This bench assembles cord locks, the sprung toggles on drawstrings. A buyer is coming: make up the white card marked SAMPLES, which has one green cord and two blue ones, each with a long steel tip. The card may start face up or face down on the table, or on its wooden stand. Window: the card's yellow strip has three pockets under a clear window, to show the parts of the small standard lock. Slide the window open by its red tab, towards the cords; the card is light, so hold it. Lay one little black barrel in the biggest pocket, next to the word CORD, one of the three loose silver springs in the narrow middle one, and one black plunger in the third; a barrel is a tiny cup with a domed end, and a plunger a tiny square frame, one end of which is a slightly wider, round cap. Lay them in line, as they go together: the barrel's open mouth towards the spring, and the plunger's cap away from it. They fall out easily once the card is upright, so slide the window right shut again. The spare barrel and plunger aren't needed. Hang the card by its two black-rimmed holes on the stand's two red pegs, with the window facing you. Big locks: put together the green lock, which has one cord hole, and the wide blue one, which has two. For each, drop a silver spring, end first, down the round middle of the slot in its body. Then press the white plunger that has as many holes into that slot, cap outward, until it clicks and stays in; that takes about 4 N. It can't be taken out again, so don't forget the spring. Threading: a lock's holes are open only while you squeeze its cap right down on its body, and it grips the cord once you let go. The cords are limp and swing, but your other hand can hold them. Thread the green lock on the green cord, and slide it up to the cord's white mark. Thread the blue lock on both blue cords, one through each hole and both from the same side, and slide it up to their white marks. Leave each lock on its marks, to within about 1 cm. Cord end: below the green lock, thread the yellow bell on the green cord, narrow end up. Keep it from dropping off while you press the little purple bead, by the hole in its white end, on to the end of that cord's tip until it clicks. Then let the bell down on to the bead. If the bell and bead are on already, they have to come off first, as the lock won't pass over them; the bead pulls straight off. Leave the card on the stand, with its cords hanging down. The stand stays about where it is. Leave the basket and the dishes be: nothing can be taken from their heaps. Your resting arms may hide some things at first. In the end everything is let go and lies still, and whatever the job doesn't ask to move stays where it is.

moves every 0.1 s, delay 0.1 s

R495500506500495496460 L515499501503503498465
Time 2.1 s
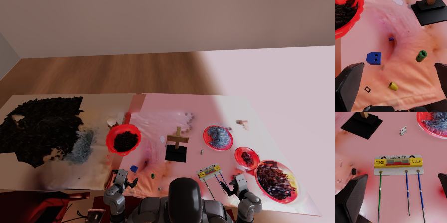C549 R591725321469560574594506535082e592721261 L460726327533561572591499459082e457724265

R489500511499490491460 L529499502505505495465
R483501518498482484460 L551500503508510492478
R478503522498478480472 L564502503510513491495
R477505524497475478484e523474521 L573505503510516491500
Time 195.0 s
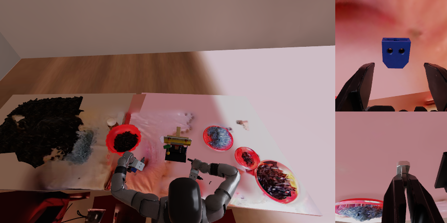C549 R550760357510589544406494534004e584697320 L452761347498600501458500409057e450705304

R485514515505508495497
R499511509503506498497
R503506503
R498503501
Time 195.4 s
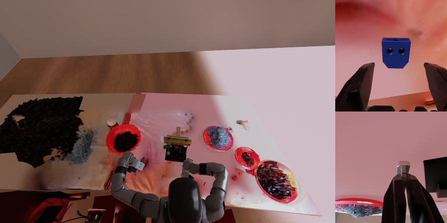C549 R548764361520586546409499542004e575702324 L452761347498600501458500409057e450705304

R496500500
R496500499
R496500499
R497500500
R497500500
R496500499
R496500499
R496500499
R497500499
R496500499
R497500500
R497501500
R497503499
R498504499
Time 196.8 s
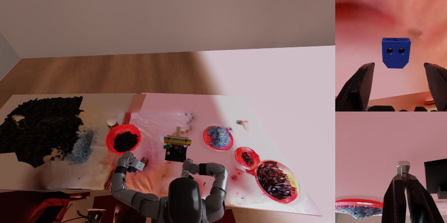C549 R548765361520586546409498542004e575703323 L452761347498600501458500409057e450705304

R498505500500498502497
R498504500
R497504499
R498502499
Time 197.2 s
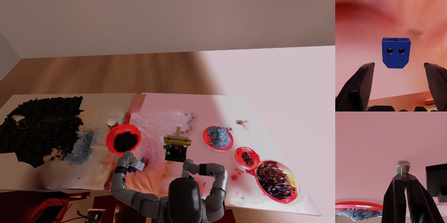C549 R548766361519587546409498541004e575704323 L452761347498600501458500409057e450705304

hold
R497500500
R497500500
R497500499
R497500499
R497500499
R497500500
R497500499
R497500499
R497500499
R497500500
R498500500
R497500499500500502518
R497500499500500502518
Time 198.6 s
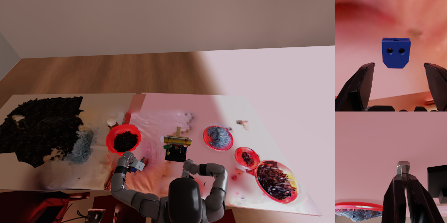C549 R549766361519587546409498541008e575704323 L452761347498600501458500409057e450705304

R497500499500500501513
R498500500
R497500499
R496500499
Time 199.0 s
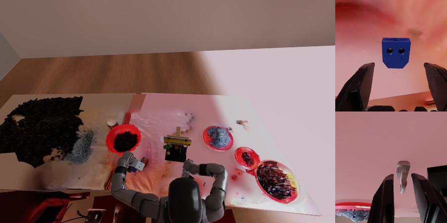C549 R549766361519587546409498541020e576703323 L452761347498600501458500409057e450705304

R496500499
R496500499
R496500499
R495493495
R494485493
R483475485498497503500
R473468480496495504500
R460470470490492506500
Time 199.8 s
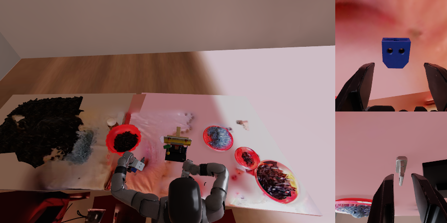C549 R545760357517587545408498538020e575701324 L452761347498600501458500409057e450705304

R452475463485489507500
R449482456482486506500
R450487452482485505500
R453496449482484504500
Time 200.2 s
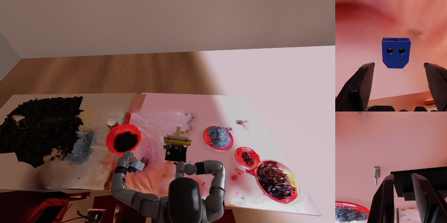C549 R528753344506595530403499524020e569698327 L452761347498600501458500409057e450705304

R457502447482484504500e468499505
R463510447482484503500e469501502
R470517448483485501500
R480519458486489501500
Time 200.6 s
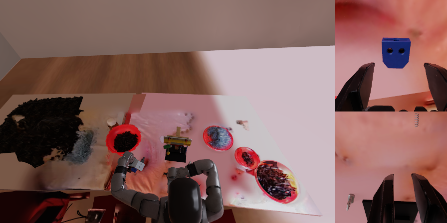C549 R514756326499599511400499504020e558699328 L452761347498600501458500409057e450705304

R486515469490492501500
R494508483494496500500
R496503490496498500500
R499500495
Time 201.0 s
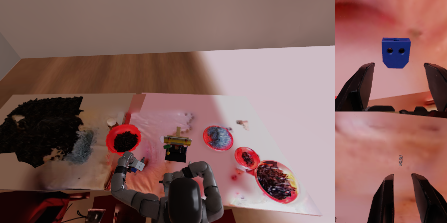C549 R510760319499600504400499497020e554702327 L452761347498600501458500409057e450705304

R498500495
R498499495
R498499495
R498499495
R498499495
R498499495
R498499495
R498499495
R498499495
R498499496
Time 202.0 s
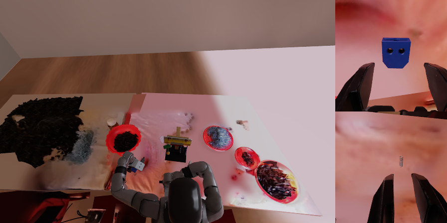C549 R510761319499600503400499497020e554702327 L452761347498600501458500409057e450705304

R498499497
hold
hold
R500507499 L500507501
R500514499500501501500 L500515501
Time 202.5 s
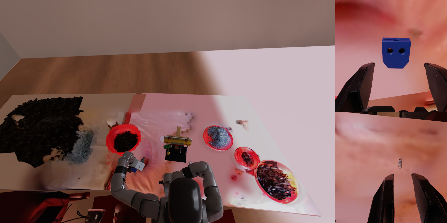C549 R510761318498600501400498497020e554703326 L452762347498600501458500409057e450706304

R501521501 L500521501
R501523503501501500500 L501523501
R501518503 L499518500
R501512503 L498513499
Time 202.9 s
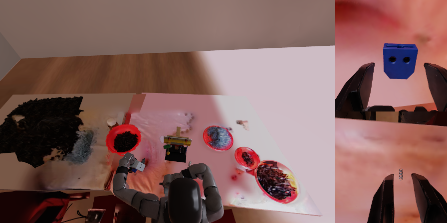C549 R510768318498600500400498500020e554706325 L452768348498600501459500409057e452708305

R501506502 L499506499
R501503502 L501503499
R500502502 L502502499
R500501501 L502502499
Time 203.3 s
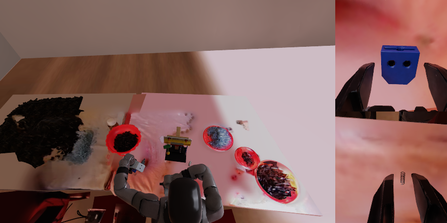C549 R510769318498600500400498499020e553707325 L452770348498600501459500409057e452709306

R501501502 L501502499
L501502499
L501502499
L500502499
L501502499
hold
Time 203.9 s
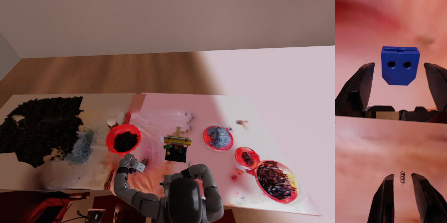C549 R510769318498600501400498499020e553707325 L452770348498600501459500409057e452709306

hold
hold
R500501500
R500502500
R500502500
R501502501
R501502501
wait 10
R500502500500501500480 L500500500500500499468
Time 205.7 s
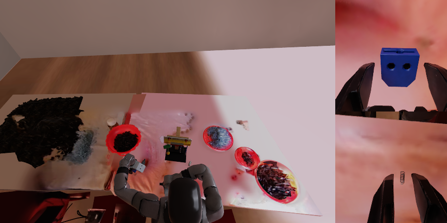C549 R510769318498600501400498498020e553707325 L452770347498600501458500409057e452709306

R501502500500501500480 L500500500500500499468
R502502500500501499491 L499500500500500499481
R501502500500501499495 L499500500500500500489
R501502500500501499495 L500500501500500500489
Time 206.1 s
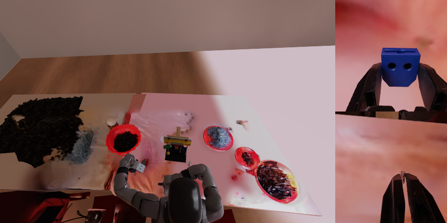C549 R510769318498600502400498498006e553707325 L452770347498600501457500410037e453709306

R502502500500501499495 L500500501500500500489
R502502500
R502502500
R502502500
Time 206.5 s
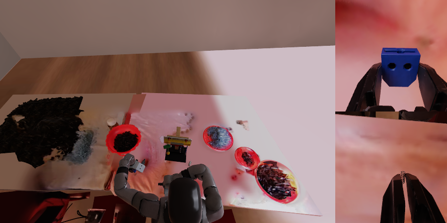C549 R510769318498600502400498498005e553707325 L452770347499600501458500409037e453709306

R502502500
R502496500
R501490500
R503476504496504501495
R505463510493509504495
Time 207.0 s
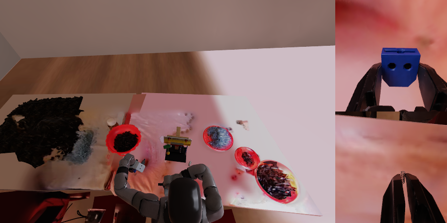C549 R511766319498600502400498499005e556705325 L452770348499600500458500409037e453709306

R509460515487516508495
R508463515482520512495
R507465515480523515495 L500493500
R505466513480523517495 L500486500
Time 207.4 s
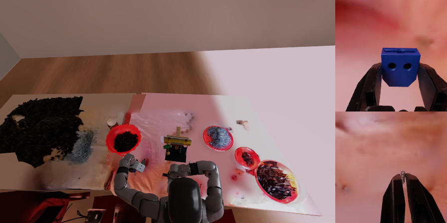C549 R516755325487598486403490524005e566702326 L452770348498600501458500409037e452709306

R503467510481522519495 L517480499501500493490
R502467509481521521495 L532477500502500486490
R501466507482521522495 L554483498503500477490
R500466506482521522495e527499486 L567488496503500471490
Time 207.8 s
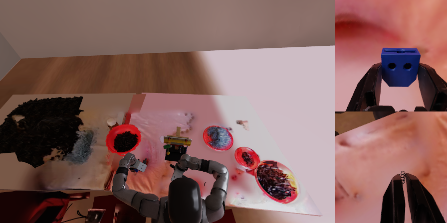C549 R519746328461588472417480553005e578702322 L461765346511599501457505410037e451708303

R499466505482520523495 L573487492502499467490
R498466502481519524495 L575482492502498465490
R498467503481519524495 L573477488500496464490
R498466503482519524495 L570473486498495464490
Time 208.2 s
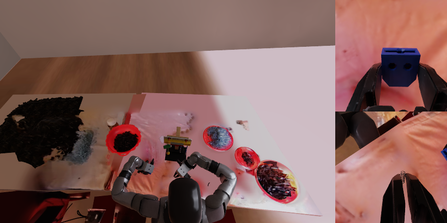C549 R520738328433567468439476576005e587704316 L486761341548587500464520409037e450711299

R499466502482518524495 L563467485496493464490
R499465501482518524495 L559464484495493464490
R498465500482517525495 L552461483494492465490
R499465499482517525495 L547459483493492465490e500507486
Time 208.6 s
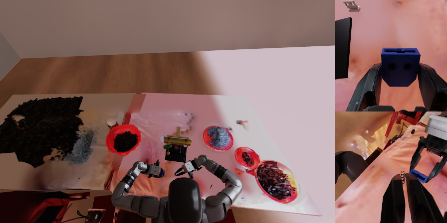C549 R520730328412540473464483592005e593707308 L507751334580560500482524405037e450715294

R500465499482517525495 L540457484491491466490
R500466499481517524495 L534457484489491466490
R500475499485513520495 L528458483488492467490
R500485499488510516495 L521458485489492469490
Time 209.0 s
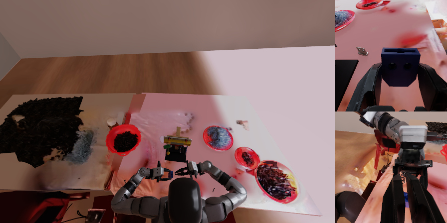C549 R519722326401510487487499599005e596710301 L519738328596526505502513401037e451718289

R500494501494505509495 L514465489492494475490
R500499501498502505495 L509472492494496481490
L505482496497498489490
L502489497499500494490
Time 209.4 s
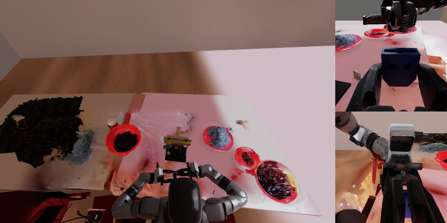C549 R519721327400502491491503600005e597712299 L523730326599504510510503401037e451721284

L501494498
R501498500 L501495497
L501496498
L501496498
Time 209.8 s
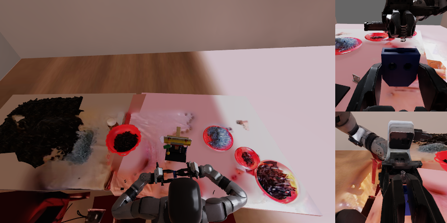C549 R519721327400502491491502600005e596713298 L523729326599503511510503401037e452721284

L501496498
L501496497
L501496497
L501496497
L501496497
L501496497
L501496497
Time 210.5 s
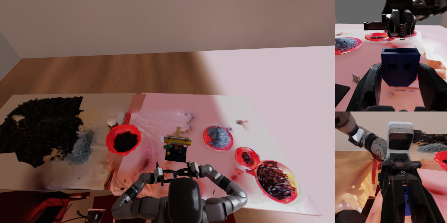C549 R519721327400502491491503600005e597713298 L523729326599503511510503401037e452721284

L501496497
L500497498
L500498499
hold
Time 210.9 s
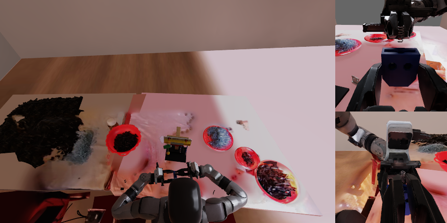C549 R519721327400502491491503600005e597713298 L523728326599502510510503401037e451721284

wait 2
R500501499
R499502499
R499504499
R499506500
R499508500
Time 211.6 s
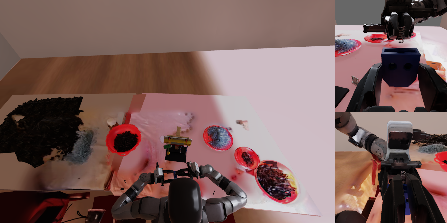C549 R519721327400501491491503600005e596713298 L523728325599502510510503401037e451721284

R500509500
R500508499
R499506499
R499504499
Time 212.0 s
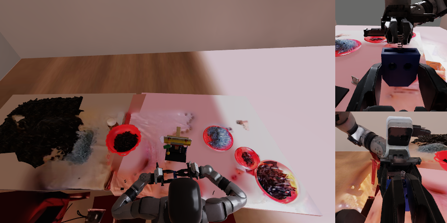C549 R520723327400501492492502600005e596714298 L523728325599502510510503401037e451721284

R499504500
R499503500
R499503500
R499503499
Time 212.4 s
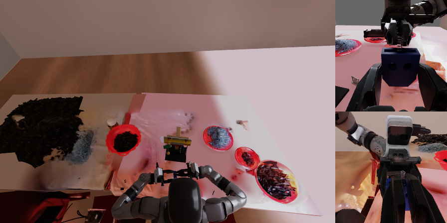C549 R520723327400501492492502600005e596714298 L523728325599502510510503401037e451721284

R499503499
R499503499
R499503499
R499503499
R499502500
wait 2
